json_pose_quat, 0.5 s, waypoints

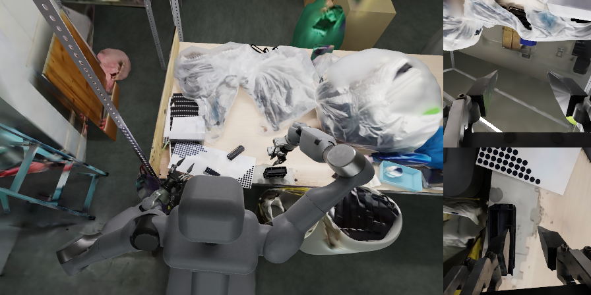R 456 -283 133, -6 19 -98, 95 30 0, 37. L 397 174 168, 87 -50 0, 49 86 -12, 62. Camera -109 -20 1342, 46 2 -89, 9 -100 2
{"right": {"position": [0.456, -0.283, 0.133], "rotation": [0.081, -0.588, -0.803, -0.057], "gripper": 0.037}, "left": {"position": [0.397, 0.174, 0.168], "rotation": [0.672, 0.140, 0.692, -0.222], "gripper": 0.062}}

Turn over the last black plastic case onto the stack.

{"right": {"position": [0.560, -0.114, 0.095], "rotation": [0.024, -0.402, -0.915, 0.029], "gripper": 0.035}, "left": {"gripper": 0.063}}
